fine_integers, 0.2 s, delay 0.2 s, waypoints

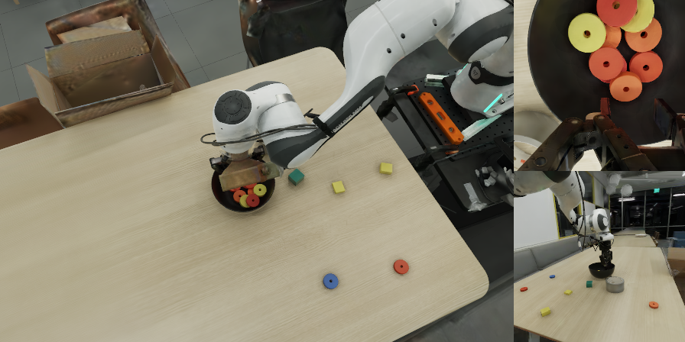R 758 40 64, -2 -14 -99, 100 -2 -2, 44. Camera 838 505 958, -12 -44 -89, -96 29 -1
75799,3993,6417,21811,21403,-1725,4396

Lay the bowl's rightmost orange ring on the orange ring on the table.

75665,4242,4017,21703,21878,-1046,4432
